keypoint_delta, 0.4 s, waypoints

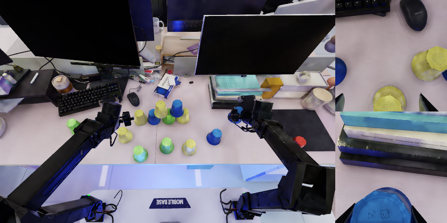R 357 697 427, -5 70 71, 100 0 7, 53. L -235 640 355, -13 77 63, 98 0 21, 71. Camera 805, 0 85 53, 100 0 0

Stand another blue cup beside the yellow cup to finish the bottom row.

R419501495461500466424500503 L342518490498507491507507494
